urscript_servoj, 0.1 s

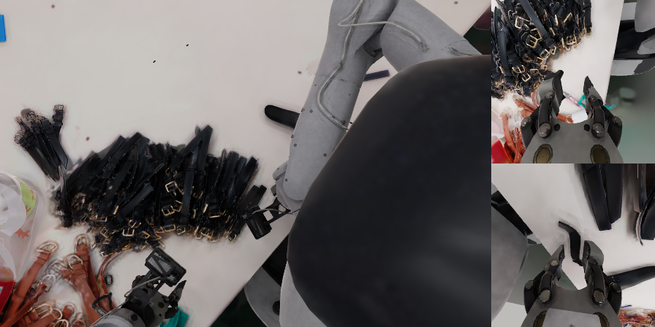R joints -12 -65 -28 -123 -23 40 69, 159 -57 20, 0 1 -100, 93 -36 -1, 34. L joints 39 -1 -20 -125 43 -46 -25, 252 239 142, 0 -51 -86, -100 0 0, 35. Camera 206 51 931, 9 -12 -99, -79 -61 0
servoj([-0.2023, -1.1364, -0.4927, -2.1502, -0.4058, 0.6924, 1.2038]) # right
rq_move(183) # right
servoj([0.6744, -0.0192, -0.3518, -2.1844, 0.7494, -0.8032, -0.4336]) # left
rq_move(181) # left

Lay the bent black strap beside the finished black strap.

servoj([-0.1996, -1.1474, -0.5114, -2.1324, -0.3987, 0.6925, 1.1847]) # right
rq_move(184) # right
rq_move(180) # left
